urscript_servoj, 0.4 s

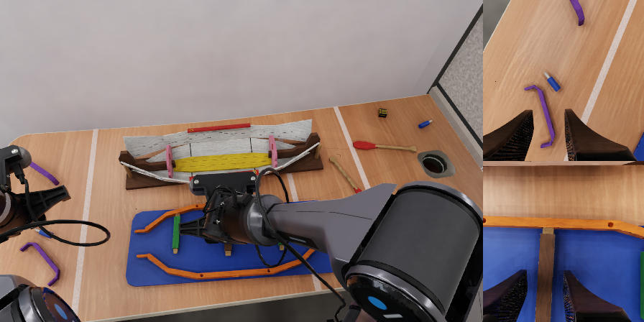R joints 44 90 -37 -30 30 73, 233 0 29, 34 -1 -94, -5 -100 -1, 32. L joints 38 80 -51 1 46 11, 243 336 122, 28 21 -94, 43 -90 -7, 28. Camera -31 6 646, 56 -7 -83, -12 -99 0
servoj([0.7711, 1.5789, -0.6382, -0.5300, 0.5247, 1.2798]) # right
rq_move(172) # right
servoj([0.6570, 1.3927, -0.8846, 0.0209, 0.8068, 0.1913]) # left
rq_move(184) # left

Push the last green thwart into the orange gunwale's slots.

servoj([0.6627, 1.3644, -0.5699, -0.3954, 0.6340, 1.0504]) # right
rq_move(166) # right
rq_move(183) # left
